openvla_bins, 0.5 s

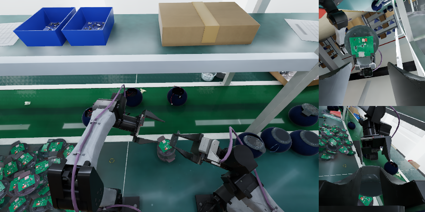R 54 122 538, -93 -36 4, 36 -90 23, 38. L -3 97 580, 91 30 28, 25 -95 20, 76. Camera 799, 0 -63 -77

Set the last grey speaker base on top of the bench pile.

126 128 127 128 126 128 67 128 128 128 128 128 128 227
